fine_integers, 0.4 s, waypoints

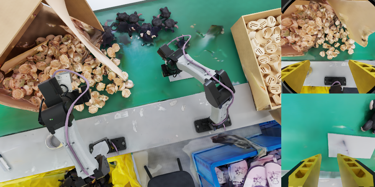R 334 -129 22, -1 0 -100, 5 -100 0, 37. L 271 344 306, 47 2 -88, 0 -100 -2, 94. Camera 78 92 1094, 16 -3 -99, -21 -98 0
33378,-12923,2231,-31394,-828,160,3701,27064,34391,30590,-30303,32,-7486,9440

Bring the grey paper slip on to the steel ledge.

33328,-13050,-1549,-31418,-1073,236,3620,27064,34389,30593,-30303,33,-7487,9440
